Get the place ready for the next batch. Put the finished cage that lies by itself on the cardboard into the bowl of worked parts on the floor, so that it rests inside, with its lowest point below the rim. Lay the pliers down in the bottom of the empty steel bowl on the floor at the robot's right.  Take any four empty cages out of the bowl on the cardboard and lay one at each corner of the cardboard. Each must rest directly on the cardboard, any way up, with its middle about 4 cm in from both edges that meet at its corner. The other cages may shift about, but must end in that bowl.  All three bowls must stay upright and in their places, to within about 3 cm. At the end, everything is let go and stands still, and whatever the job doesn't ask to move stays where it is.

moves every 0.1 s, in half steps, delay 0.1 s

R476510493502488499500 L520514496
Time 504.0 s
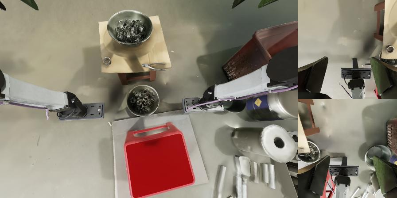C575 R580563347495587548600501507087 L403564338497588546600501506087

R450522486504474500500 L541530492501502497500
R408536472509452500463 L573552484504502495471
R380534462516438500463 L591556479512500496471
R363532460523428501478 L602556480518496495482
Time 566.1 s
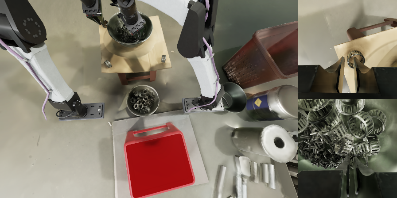C575 R489613362505592538583475550007 L440615384514591540599488493018

hold
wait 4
R501484502504500503494 L499464498508500498500
R501470502505500504494 L498430496517500498500
R502432499511500512494 L492406477521500498500
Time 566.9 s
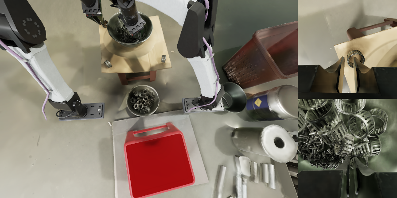C575 R489614362506593537583475550007 L440612384514589542599488492018

R504396498518500520494 L486396457522498499500
R508368502520500525494 L473422419513496502500
R509352509522498529494 L466450393501496506500
R521372543514490526494 L455476372491494509500
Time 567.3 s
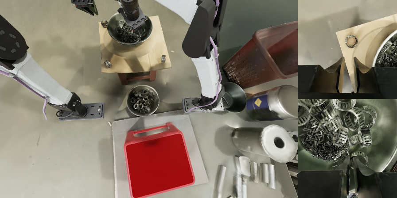C575 R489603361499590543584478549007 L439595373516583553599487491018

R532396573505482522494 L446484365486492512500
R554424605502470524494 L440488357484490513500
R566462619499460523494 L438486354483490516500
R555524604491446516494 L439488351482492514500
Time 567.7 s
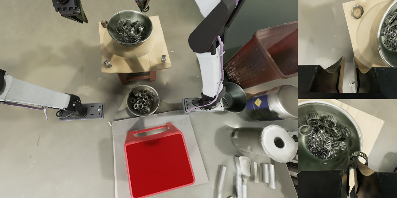C575 R498587377485586549583484553007 L432589352511584553599490495018

R526540600493436522494 L441488350481494515500
R493582572492432523494 L442492349478494514500
R476616549487432523494 L444494348476494515500
R466612525487450518494 L452500367475496513500
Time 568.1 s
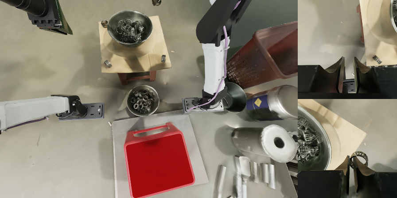C575 R507599390472589537569492572007 L424583331505584554600494500018

R459580522492466518494 L460506386474496511500
R461536521500480516494 L473514424475500509500
R469514514500486516494 L483520455477502508500
R476502510500492513494 L489520474480502506500
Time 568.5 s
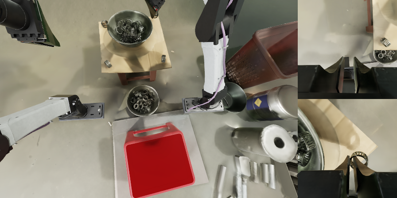C575 R505609391467590529560496580007 L420581319502586550600497502018

R479498507500494513494 L492518484484500504500
R481500508500494513494 L491516487484500504500
R480500506498494513494 L492514489486500503500
R486502503498496510494 L493514490488500504500
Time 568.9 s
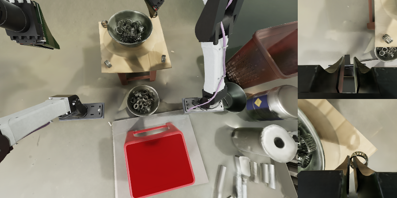C575 R503609392463588529558497581007 L419582317501588548600498501018

R491502505498498508494 L495508496492500502500
R496498505 L496504497
R500498504
hold
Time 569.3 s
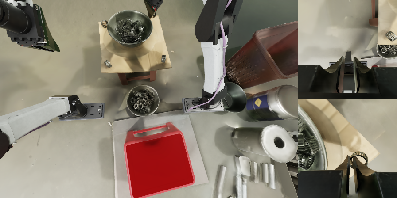C575 R502609392460587528557500582007 L418583317500590544600499501018

hold
hold
hold
hold
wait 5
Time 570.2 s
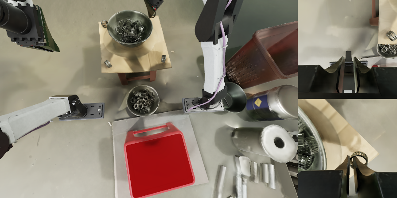C575 R502609392460587528557500582007 L418583317500590544600499501018

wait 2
R500510500498500496494
R500520500495500496494
R501526497493500495494
R505532493492500493494
R506522490493500495494
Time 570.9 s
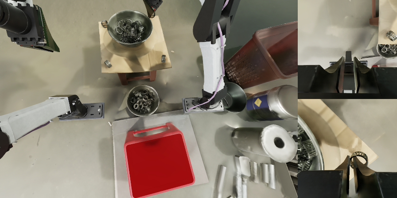C575 R501612394460587527557501582007 L418583317500590544600499501018

R507510487495500496494
R507506487495500496494
R507506487495500496494
R507506487495500496494
R507506487495500496494
R507506487495500496514
R507506487495500496512
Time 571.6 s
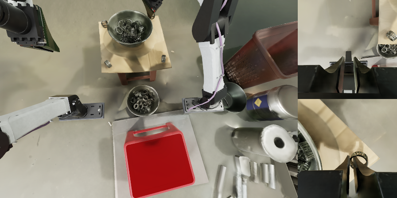C575 R502612394460588527557501582008 L418583317500590544600499501018

R507506487495500496509
R506504490
R505502493
R504498498
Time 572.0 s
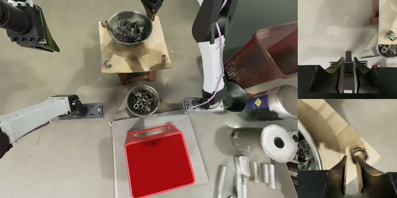C575 R502613393461589525557502582018 L418583317500590544600499501018

R503470496505500502500
R504440495512500505500
R504402495519500510500
R504360495528500514500
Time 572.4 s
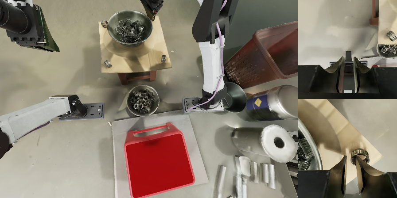C575 R503613391462589524557502582018 L418583317500590544600499501018

R502346499532500517500
R501356497529500516500
R500402500522500511500
R497440504514500509500
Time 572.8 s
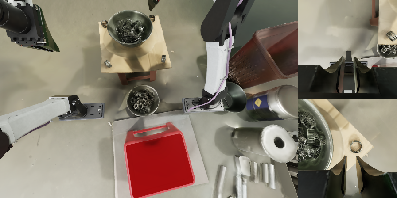C575 R503596391456583534558497582018 L418583317500590544600499501018

R498456505510500506500
R498458505510500506500
R497456506513500507500
R495456507513500507500
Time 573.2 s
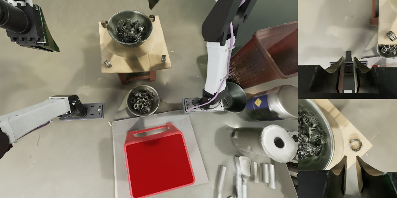C575 R504596390457584533557497582018 L418583317500590544600499501018

R496456509513500507500
R496460509513500507500
R496468509510500506500
R495482507506500503500
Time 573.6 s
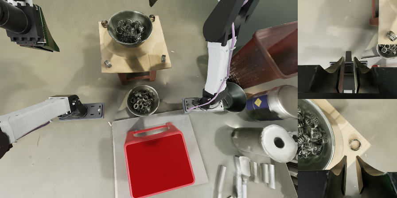C575 R504591390455582536558495582018 L418583317500590544600499501018

R496494509
R495504507
R497508506
R498508505
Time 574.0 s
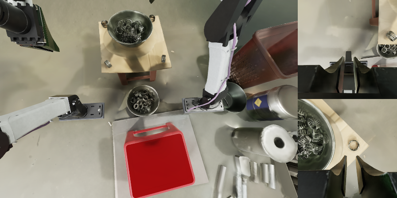C575 R503589391454580538558494582018 L418583317500590544600499501018

R497508504
R497510504
R498512501
R499512503
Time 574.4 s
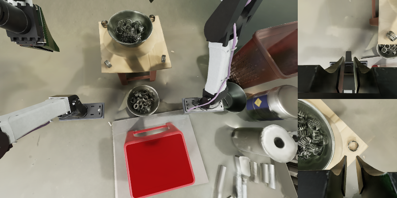C575 R503589391454580539558494581018 L418583317500590544600499501018

R500514500
R500512500
R500514500
R500514500
R500512500
R500514500
R500512500
R500508500
hold
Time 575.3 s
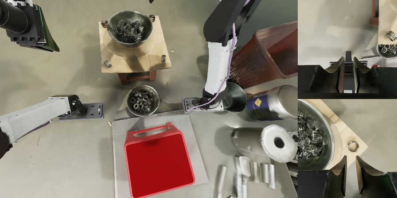C575 R503590391454580538558494582018 L418583317500590544600499501018

hold
hold
hold
hold
